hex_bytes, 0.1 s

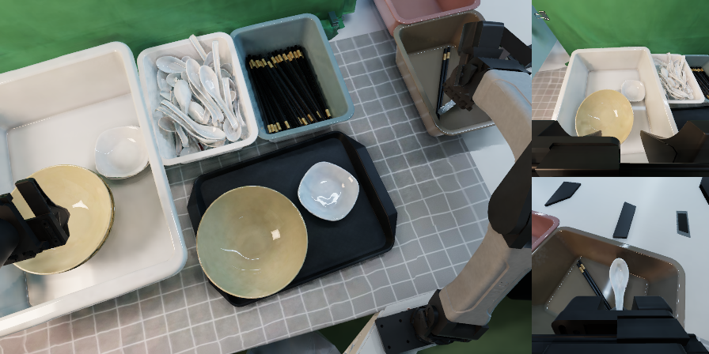R 443 703 416, 56 72 40, 58 -1 -81, 11. L -351 517 92, -18 69 70, 96 -1 26, 74. Camera 766, -1 95 30, 100 1 0

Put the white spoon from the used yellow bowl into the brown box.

7EE804818800800800FFF80080080080080080000A
